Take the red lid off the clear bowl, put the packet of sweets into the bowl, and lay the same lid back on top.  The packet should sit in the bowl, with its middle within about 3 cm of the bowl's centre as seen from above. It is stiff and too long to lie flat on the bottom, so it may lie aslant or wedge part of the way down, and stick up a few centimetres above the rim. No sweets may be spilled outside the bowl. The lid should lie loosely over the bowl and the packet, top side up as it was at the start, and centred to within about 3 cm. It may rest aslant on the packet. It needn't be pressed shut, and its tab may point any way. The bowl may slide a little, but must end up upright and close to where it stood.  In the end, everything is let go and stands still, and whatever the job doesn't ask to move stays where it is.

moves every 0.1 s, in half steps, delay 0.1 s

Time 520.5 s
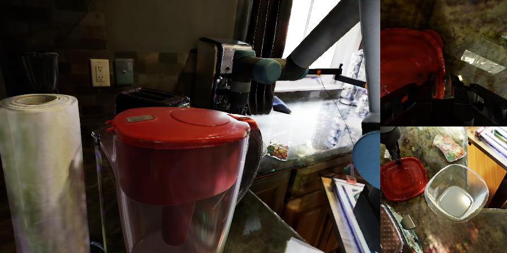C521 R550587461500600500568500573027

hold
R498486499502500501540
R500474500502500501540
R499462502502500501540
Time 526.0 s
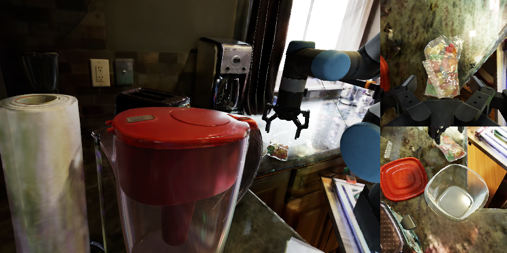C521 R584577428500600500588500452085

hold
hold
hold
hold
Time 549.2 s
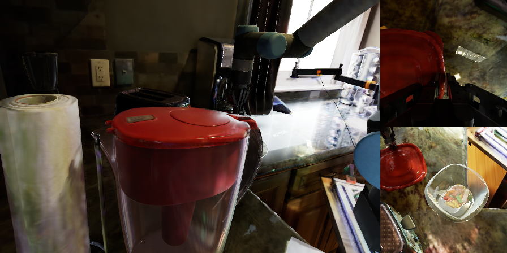C521 R550566460501600501569498573010

R499458504
R499470504
R499478507
R499482507
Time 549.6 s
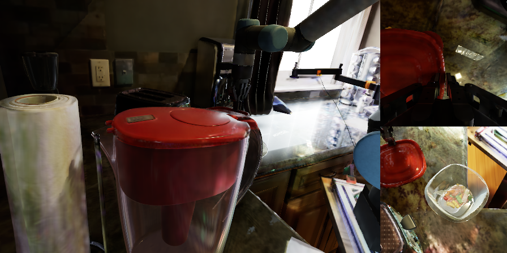C521 R549562460501600500569500573010

R499486507
R501492506
R500496503
hold
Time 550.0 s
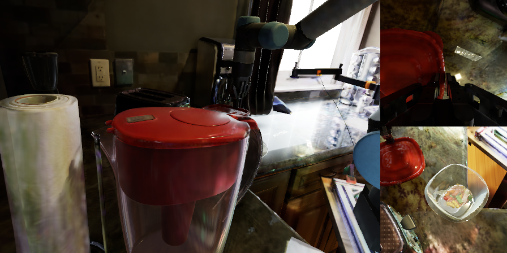C521 R549560461500600500569500573010

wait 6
R500504497
hold
R485498442498482499490
R463490321498442499490
R456488203498402499490
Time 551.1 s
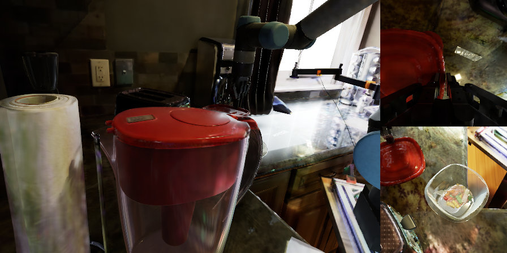C521 R549560459500600500567500574010

R464488229500410500490
R477492293500432500490
R492498323500440500490
R498498384500462500490
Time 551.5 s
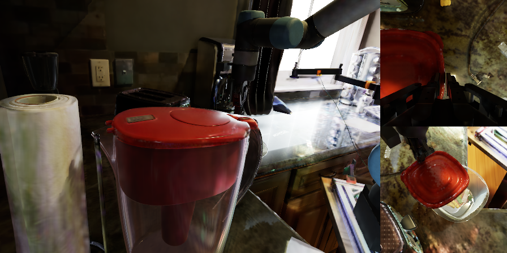C521 R544559429500600500538500592010

R499498420500474500490
R500498454500484500490
R500498477500492500490
R501498488
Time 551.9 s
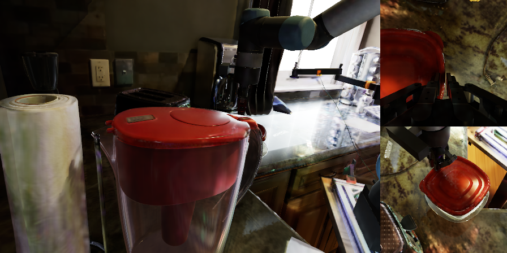C521 R544559418500600500526500597010

R501498496
hold
hold
hold
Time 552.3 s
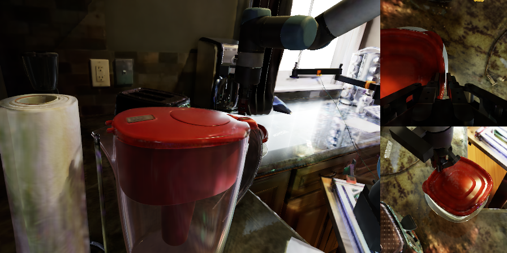C521 R544559416500600500525500597010

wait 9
R500512500
R500524500
R500530500
R501536498
R501532498
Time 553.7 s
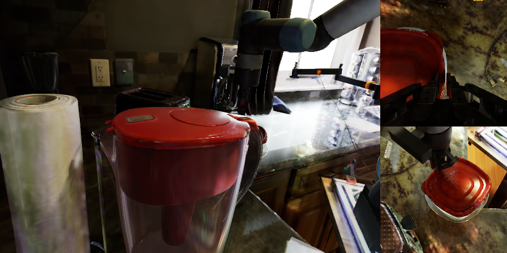C521 R544561417500600500525500597010

R502526497
R502520497
R502514497
R502510497500500500524
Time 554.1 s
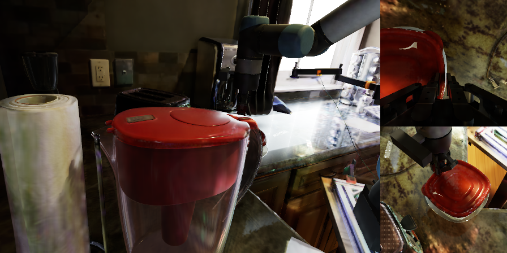C521 R544564417500600500525500597010

R502508497500500500524
R502506497500500500524
R502504497500500500524
R501502498500500500513
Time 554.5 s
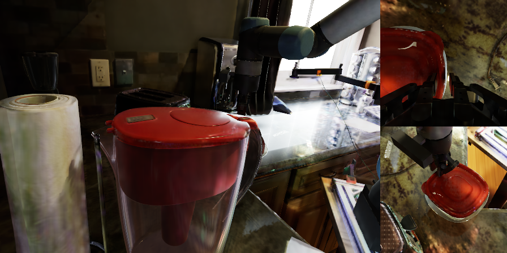C521 R544564417500600500525500597027

hold
R500488500500500500540
R500474500500500500540
R500470500500500500540
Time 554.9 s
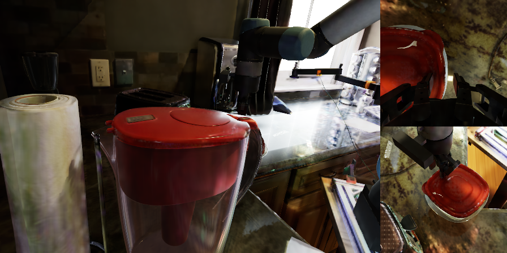C521 R544565416500600500525500597034

R499458502500500500540
R498452503502500501537
R498448503502500501522
R498450503502500501511
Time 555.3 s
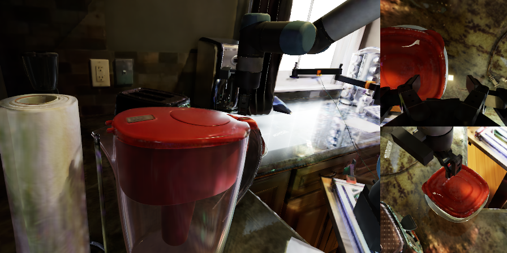C521 R544561416501600500525500597074

R498450503502500501510
R498448503
R498446503
R498454503
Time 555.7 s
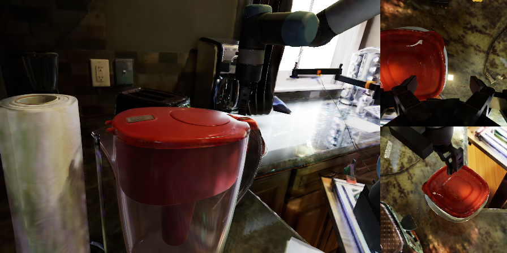C521 R544556416501600500525500597085

R498464503
R498474503
R498482503
R498486503
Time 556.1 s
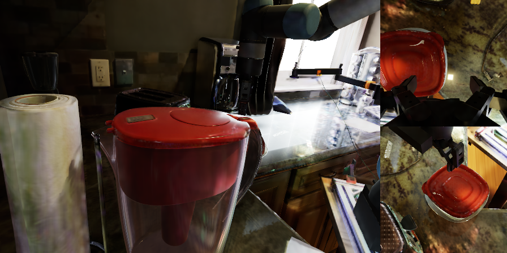C521 R544553416501600500525500597085

R499490502
R499494502
hold
hold
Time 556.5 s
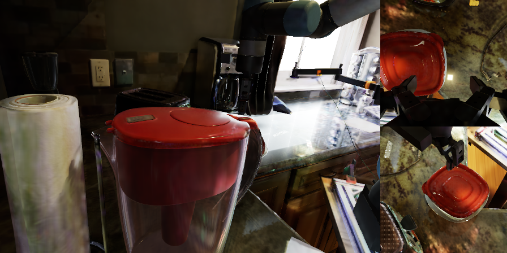C521 R544551417500600500525500597085

hold
hold
hold
hold
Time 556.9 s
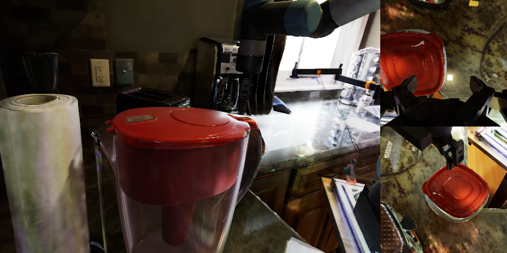C521 R544551417500600500525500597085

hold
hold
hold
hold
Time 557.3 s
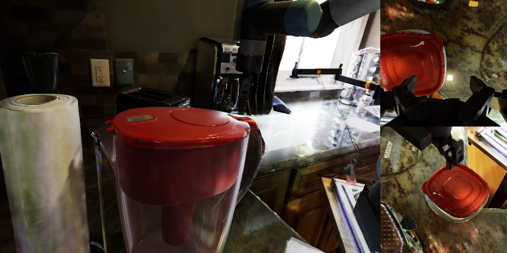C521 R544551417500600501525500597085

hold
hold
hold
hold
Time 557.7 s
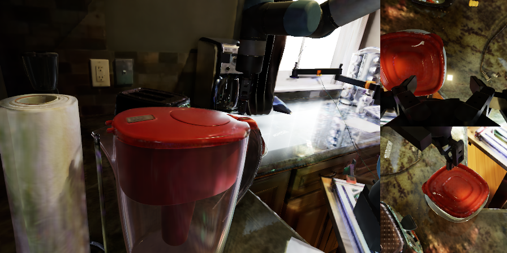C521 R544551417500600500525500597085

done
